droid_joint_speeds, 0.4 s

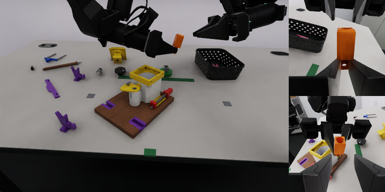R joints 1 125 84 -60 -73 -89, 364 -146 178, -9 96 -28, 98 3 -20, 34. L joints -36 123 66 36 50 4, 345 -73 135, 4 -96 -27, -96 -12 27, 14. Camera -110 -2 301, 80 2 -60, 4 -100 2

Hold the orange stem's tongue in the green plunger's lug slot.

[0.00, 0.00, 0.00, 0.00, 0.00, 0.00, 0.60, -0.01, 0.11, 0.17, -0.04, 0.10, 0.08, 1.00]
